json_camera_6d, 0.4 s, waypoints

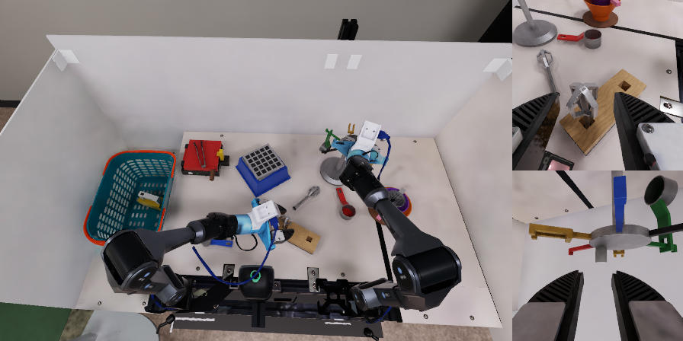R 342 -94 864, 38 -42 82, -90 -37 22, 34. L 95 165 857, 83 7 56, 28 82 -51, 59. Camera 1077, -1 -50 -86
{"right": {"position": [0.342, -0.094, 0.864], "rotation": [-0.208, 0.829, 0.519, -0.903, -0.366, 0.223], "gripper": 0.034}, "left": {"position": [0.095, 0.165, 0.857], "rotation": [0.491, -0.574, -0.655, 0.276, 0.816, -0.507], "gripper": 0.059}}

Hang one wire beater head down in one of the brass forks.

{"right": {"position": [0.342, -0.094, 0.864], "rotation": [-0.208, 0.829, 0.519, -0.903, -0.366, 0.223], "gripper": 0.034}, "left": {"position": [0.101, 0.160, 0.855], "rotation": [0.483, -0.567, -0.667, 0.270, 0.821, -0.502], "gripper": 0.017}}
